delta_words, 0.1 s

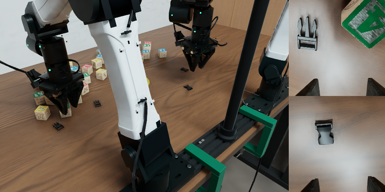R 179 369 718, 2 100 -1, 85 -1 53, 38. L -208 399 527, 6 100 -6, 49 2 87, 38. Camera 456, 0 56 83, 100 0 0

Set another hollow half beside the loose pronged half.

R left 19 down 13 away 1 ccw 1 tipleft 1 close 1 L left 19 up 12 near 10 tipaway 3 cw 6 tipleft 3 close 1
